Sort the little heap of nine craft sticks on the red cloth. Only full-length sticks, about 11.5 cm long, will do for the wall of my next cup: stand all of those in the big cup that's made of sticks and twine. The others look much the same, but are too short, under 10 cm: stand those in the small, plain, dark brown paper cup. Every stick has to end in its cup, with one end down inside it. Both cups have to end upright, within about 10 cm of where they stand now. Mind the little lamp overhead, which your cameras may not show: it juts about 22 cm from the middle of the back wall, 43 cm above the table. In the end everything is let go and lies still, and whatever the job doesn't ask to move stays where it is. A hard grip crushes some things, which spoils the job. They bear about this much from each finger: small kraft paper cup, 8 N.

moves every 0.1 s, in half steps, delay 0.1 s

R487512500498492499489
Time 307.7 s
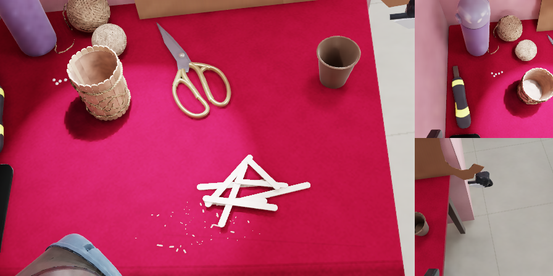C559 R592568341502587550600502493088 L410574350504589545600497498088

R475524497496482501489
R440556495492460499489
R417578493487444500500
R396600492486430497500
R393602491485428495500
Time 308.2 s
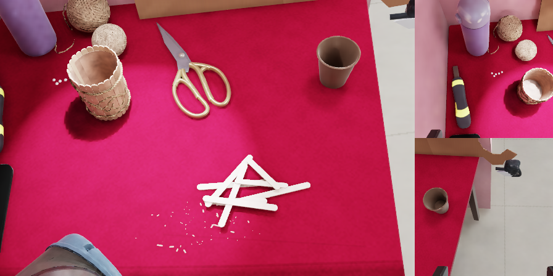C559 R581579340490589544598502519077 L410574350504589545600497498088

R388606491486426493500
R388606491486424491500
R390606492486424491500
R391606490489424490500
R391606490490426488500
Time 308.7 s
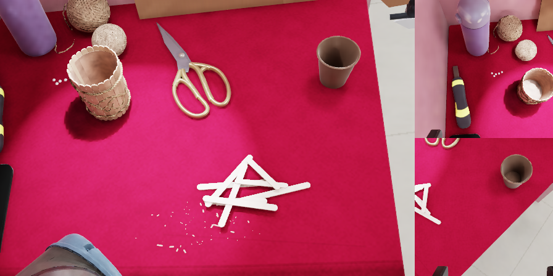C559 R556603338476594523571501570077 L410574350504589545600497498088

R391606490492424487500
R391606490493424485500
R393606491495424483500
R397602490497428484500
R403598492499432485500
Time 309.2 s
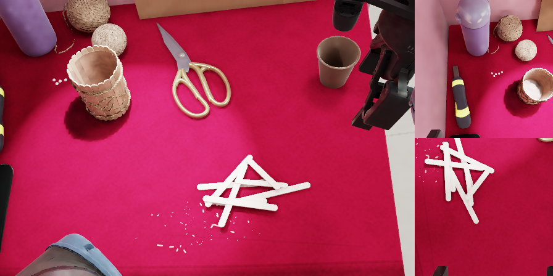C559 R531627335480598503519501598077 L410574350504589545600497498088

R428572493500450489500
R450550497501464492500
R479520499501484496500
R490510498501492498500
hold
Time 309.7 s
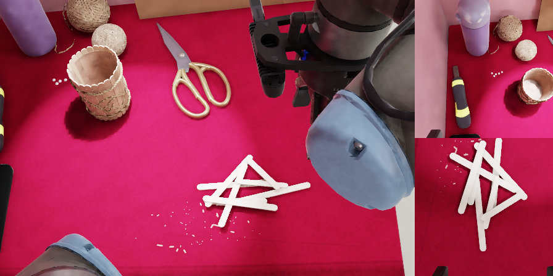C559 R518640334487599498487501599077 L410574350504589545600497498088

hold
hold
R492502499499488502460
R486504497499474502460
R470512495498438506460
R456516493497412508460
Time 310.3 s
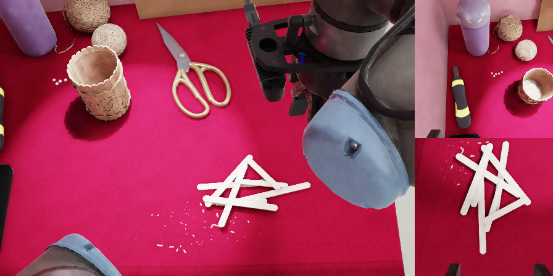C559 R517640334486599496476501597052 L410574350504589545600497498088

R445520488495390509473
R443520488495384507485
R443520488494380506500
R442522490492378504500
R442522490490380503500
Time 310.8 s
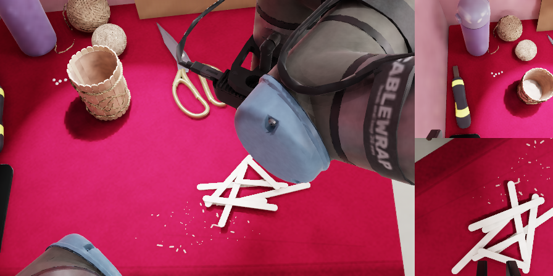C559 R505645331491598481411501545018 L410574350504589545600497498088

R442522490491380501500
R445522488492380499500
R444522490492378497500
R444522490492378497500
R443522492491378495500
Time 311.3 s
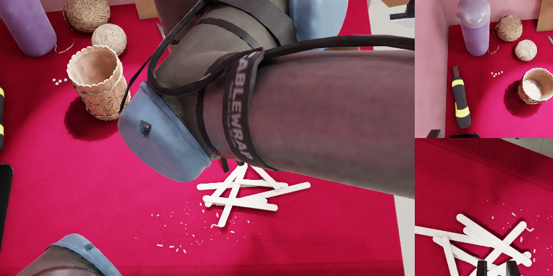C559 R492650328514596476412501452018 L410574350504589545600497498088

R446520491494386494500
R447520494496392492500
R462514495498420495500
R474510497498444495500
R490504498499476497500
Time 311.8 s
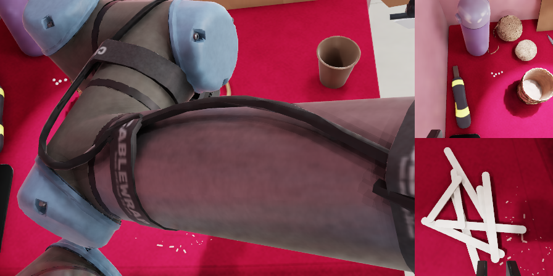C559 R482654327532594491474500403018 L410574350504589545600497498088

R494504500501490498500
hold
hold
hold
hold
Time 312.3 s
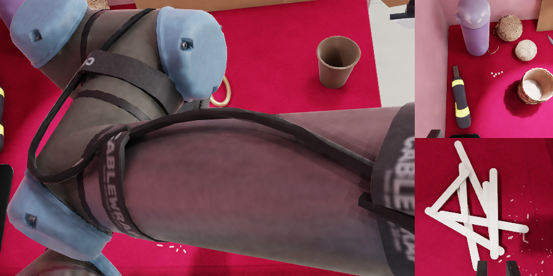C559 R481654327534594494481500402018 L410574350504589545600497498088

R511516498
R523532496
R541562492
R548576490
R539574493
R520558497
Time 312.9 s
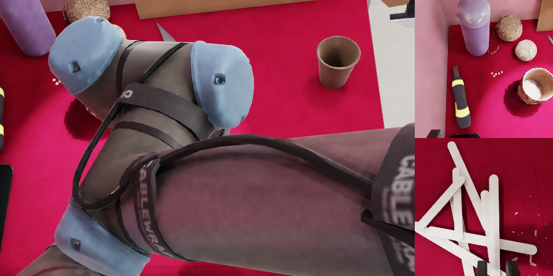C559 R487665325534594494481500402018 L410574350504589545600497498088

R504532501
R502518501
R502506501
R502504501
hold
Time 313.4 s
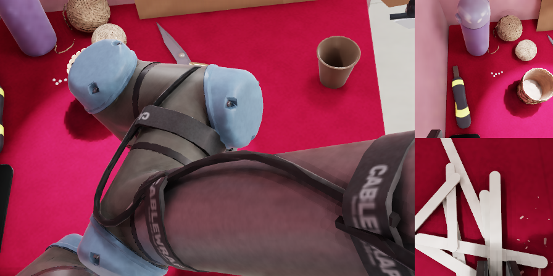C559 R489671325534594494481500402018 L410574350504589545600497498088

hold
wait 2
R500500500500500500483
R500500500500500500483
R500488500500500500484
R500476500500500500492
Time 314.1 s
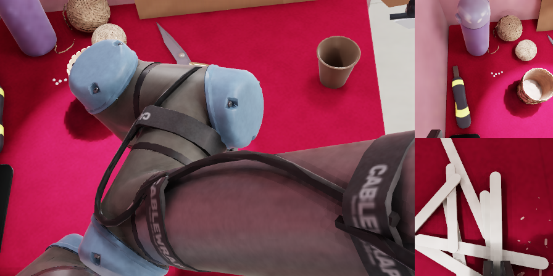C559 R489671325534594494481500402008 L410574350504589545600497498088

R496446501500500500492
R489424502499500502492
R477408504
R471408504
R473430505
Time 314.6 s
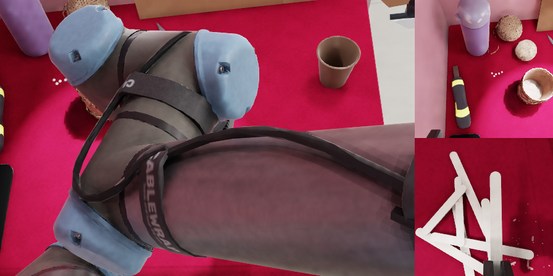C559 R487658325534594493481500402008 L410574350504589545600497498088

R480452501
R491478501
R494488500
R498496499
R498496499
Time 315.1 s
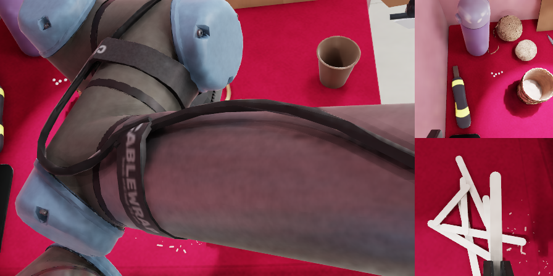C559 R484650326534594493481500402008 L410574350504589545600497498088

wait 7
R490494511502502507492
R481488523503506514492
R456472552509514535492
R439460574514520550492
R423450595519526564492
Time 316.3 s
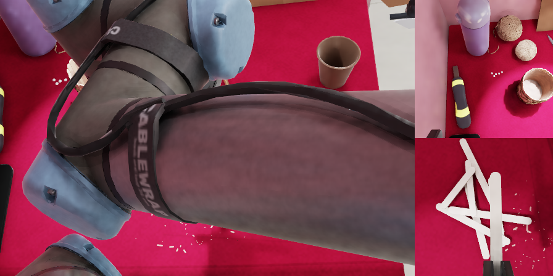C559 R479647332520598495476500403008 L410574350504589545600497498088

R421448601521526565492
R419444605525528566492
R419442607527528565492
R421444605531528562492
R421446605533528561492
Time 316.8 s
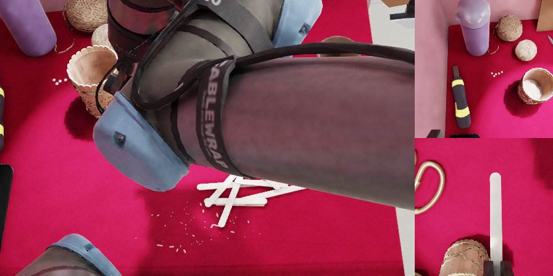C559 R460633355469594515456500410008 L410574350504589545600497498087

R425450601535526557492
R429452596534526553492
R449466571527518537492
R466480547518514526492
R486492521509506512492
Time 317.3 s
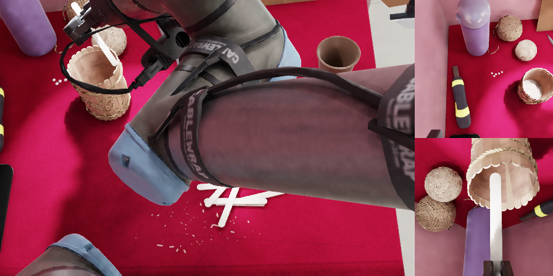C559 R444622375442568544440500420008 L410574350504589545600497498087

R495500509
hold
hold
R488508509
R475516516
R468538518
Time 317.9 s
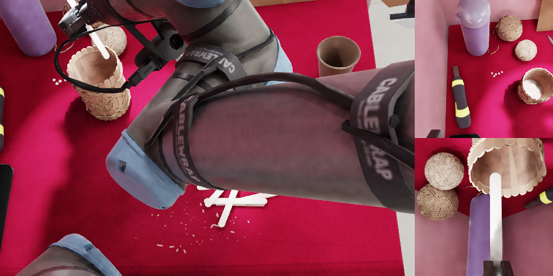C559 R442622377440565547438500421008 L410574350504589545600497498087

R471560515
R492582504
R508590495
R520582486
R516568486
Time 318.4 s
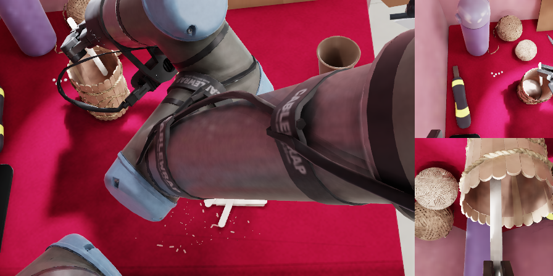C559 R439637379440565547438500421008 L410574350504589545600497498087

R512550490
R512542491
R508524495499500497514
R505514498499500497509
R503506499499500497509
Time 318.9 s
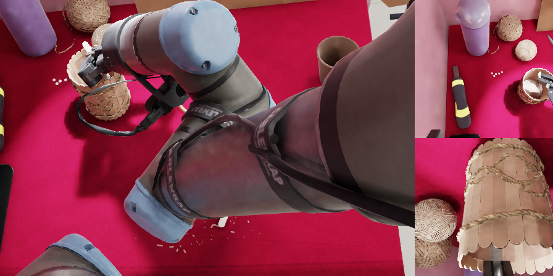C559 R441646377440565547438500421013 L410574350504589545600497498087

hold
hold
hold
R505484498
R508466495
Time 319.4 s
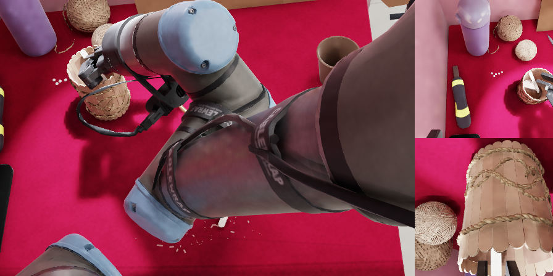C559 R441646377441566547438500421017 L410574350504589545600497498087

R528450482496500494500
R544446471491502488500
R573476456478506473500
R589510447468510461500
R607538439456514450500
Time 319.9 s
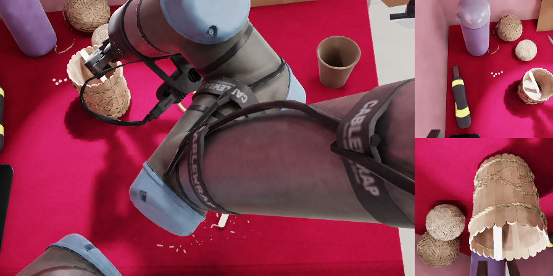C559 R451638371450576542437501423017 L410574350504589545600497498087

R612540437455514449500
R615538435451514448500
R615538435450514450500
R615538435450514450500
R616538433449514452500
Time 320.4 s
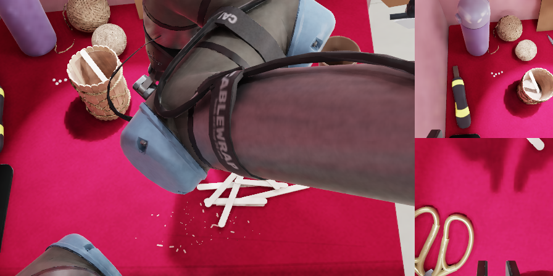C559 R476648356489599511429500430017 L410574350504589545600497498087

R608536437451512454500
R600534441451512459500
R572526460466510471500
R548518473475506480500
R521508489490504492500
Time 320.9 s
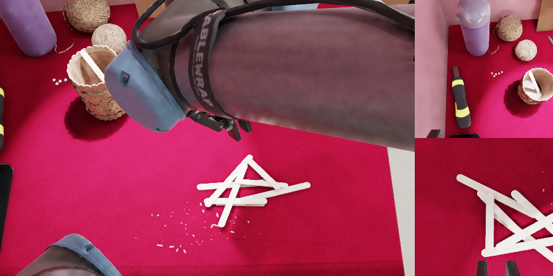C559 R498654343520595477423500436017 L410574350504589545600497498087

R508504495495502496500
hold
hold
hold
R507518492
R512536485
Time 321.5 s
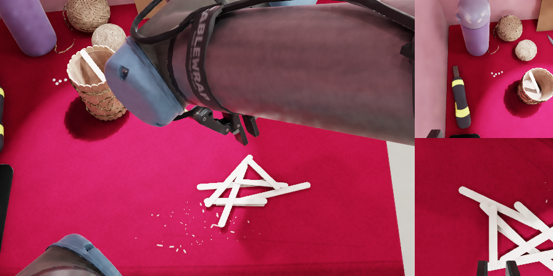C559 R500655342522594474422500437017 L410574350504589545600497498087

R520566475
R523582472
R519578477
R509560488
R501532496
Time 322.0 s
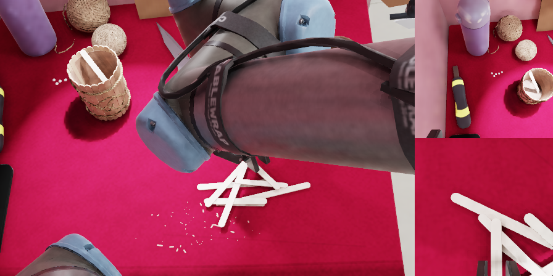C559 R504669338522594474422501437017 L410574350504589545600497498087

R501518498
R501506498
R501506498
hold
hold
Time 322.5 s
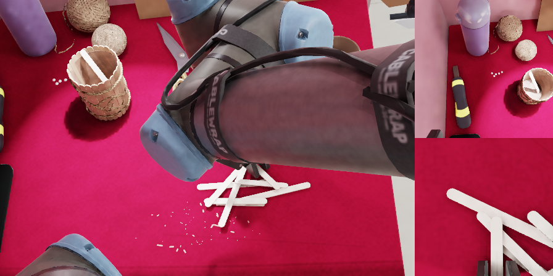C559 R504673338522594474422501437017 L410574350504589545600497498087

hold
hold
R500500500500500500483
R500500500500500500483
R500488500500500500485
R500476500500500500492
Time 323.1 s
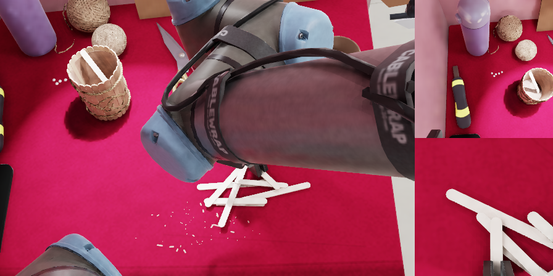C559 R504673337522594474422501437009 L410574350504589545600497498087

R497446503500500500492
R493424508499500502492
R485408518
R483408524
R484430522
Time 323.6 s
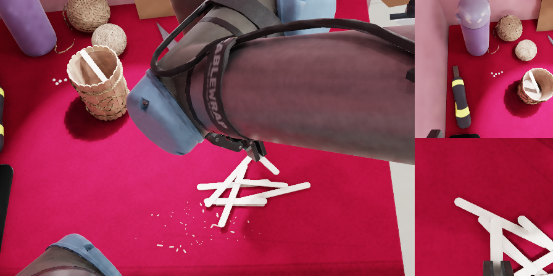C559 R503659339522594473422500437009 L410574350504589545600497498087

R490452516
R495478509
R498488506
R499496502
R501496503
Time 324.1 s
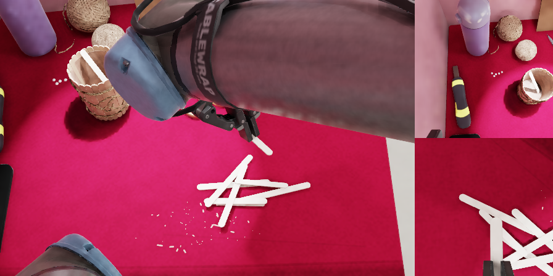C559 R501652341522594473422500437009 L410574350504589545600497498087

R501496503
R501496503
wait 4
R507498509507504505492
R515496516514510509492
R539492540531522520492
R554488556545530529492
R571484575560538534492
